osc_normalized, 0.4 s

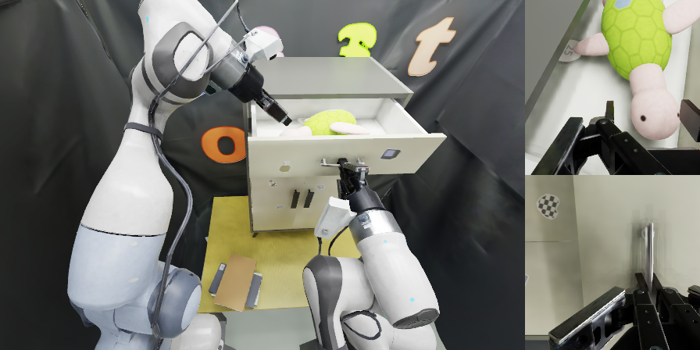R 318 -173 943, 100 1 2, -2 0 100, 9. L 424 -16 1026, 16 -68 -72, -95 -30 7, 66. Camera -55 67 1309, 68 -4 -73, -6 -100 1

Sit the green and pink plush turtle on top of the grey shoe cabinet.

[0.000, 0.000, 0.000, 0.000, 0.000, 0.000, 0.99, 0.010, -0.090, -0.087, 0.046, 0.034, -0.017, -0.50]
